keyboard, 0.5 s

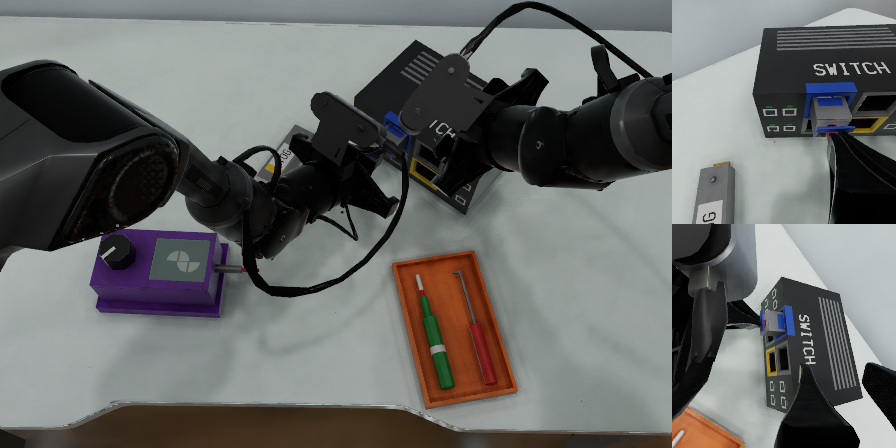R 140 541 418, -18 71 68, 63 -45 63, 47. L 53 633 437, 56 50 66, 77 0 -64, 0. Camera 707, 1 88 48, 100 -1 0

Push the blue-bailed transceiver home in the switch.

L> d8 f3 w8
